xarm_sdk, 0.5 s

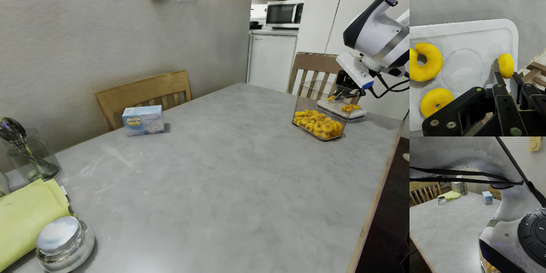R 532 -505 58, 45 -24 -86, 76 -40 50, 14. Camera 371 419 365, 60 -59 -53, -71 -70 -3
arm.set_servo_cartesian([531.8, -505.3, 58.0, 149.8, 0.1, 62.3])
arm.set_gripper_position(139)

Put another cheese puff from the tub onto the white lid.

arm.set_servo_cartesian([530.1, -503.5, 59.7, 150.2, -0.1, 62.3])
arm.set_gripper_position(259)
